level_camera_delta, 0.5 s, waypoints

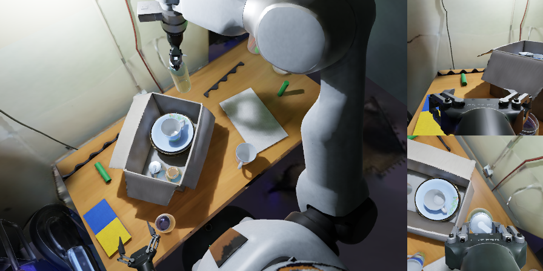R -98 592 532, -9 99 14, -9 -14 99, 45. L -248 813 -12, -48 27 84, 87 -2 50, 102. Camera 963, 0 92 39, 100 0 0

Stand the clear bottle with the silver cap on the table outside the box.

R498640576485518513455
